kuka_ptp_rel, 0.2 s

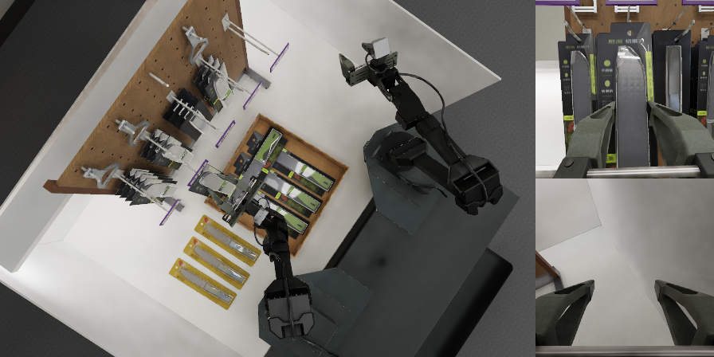R joints -29 -37 60 3 10 3, 288 -433 272, 75 -35 -56, -48 -87 -9, 68. L joints -47 11 47 -42 -89 22, 384 98 340, 93 0 36, -1 -100 1, 38. Camera 251 54 1436, 3 -4 -100, -82 -57 0

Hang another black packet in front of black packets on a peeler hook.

R: GRIP(68.6)
L: PTP_REL {A1 1.87, A2 -0.33, A3 -2.11, A4 2.51, A5 -0.25, A6 0.49}
L: GRIP(0.0)
